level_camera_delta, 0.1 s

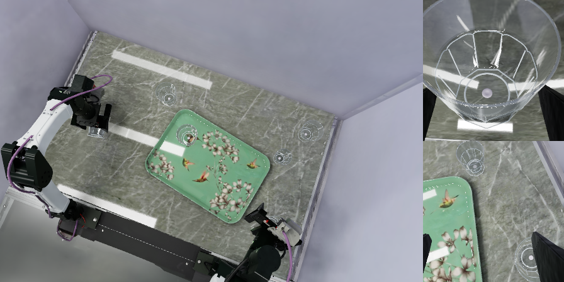R 189 835 -83, 54 44 72, 78 6 -62, 86. L -465 1071 237, -1 100 -1, 99 0 -14, 86. Camera 1121, 0 99 17, 100 0 0

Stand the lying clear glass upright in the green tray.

R500500500 L501511499500498500500
